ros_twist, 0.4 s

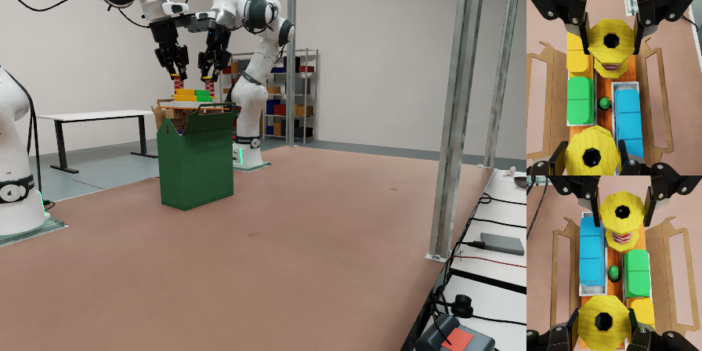R 179 -63 422, 3 31 -95, 99 -10 -1, 49. L 207 48 416, -3 -33 -94, -100 9 0, 52. Camera 1120 -907 397, -57 79 -24, 81 58 0

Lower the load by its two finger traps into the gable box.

right_twist: {linear: {x: -0.001, y: -0.012, z: -0.017}, angular: {x: 0.05, y: 0.00, z: -0.01}}
right_gripper: {position: 0.009}
left_twist: {linear: {x: -0.002, y: -0.011, z: -0.012}, angular: {x: 0.04, y: -0.01, z: 0.00}}
left_gripper: {position: 0.012}
